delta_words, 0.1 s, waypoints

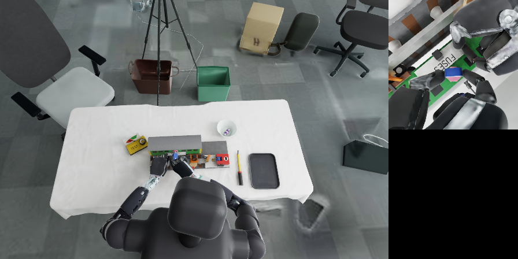R -80 1089 393, -35 36 87, -76 -65 -4, 25, tips 17 17 127, 21 73 147, 6 39 86, -11 34 83, -29 33 81. L -128 1122 419, 14 55 82, -2 -83 56, 0, tips -35 22 127, -30 57 142, -11 34 85, 6 36 82, 22 39 80. Camera 1197, 1 89 46, 100 -2 0

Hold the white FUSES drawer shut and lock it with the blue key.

R near 1 tipaway 1 ccw 1 tipright 17 close 25t500499500i500500500 L near 1t500500500i500500500r500500500
